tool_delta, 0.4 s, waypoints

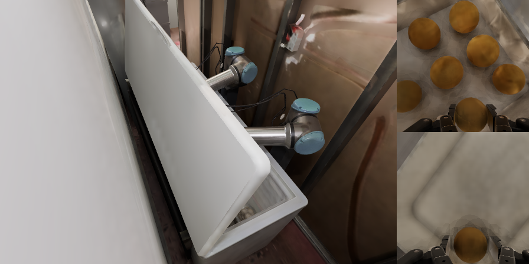R -209 1431 941, -9 99 10, 86 13 -49, 58. L 65 1427 700, 12 98 15, 99 -11 -12, 45. Camera 1471, 0 75 66, 100 0 0

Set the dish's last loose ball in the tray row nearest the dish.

R500500504500500500460 L500503515500500500514
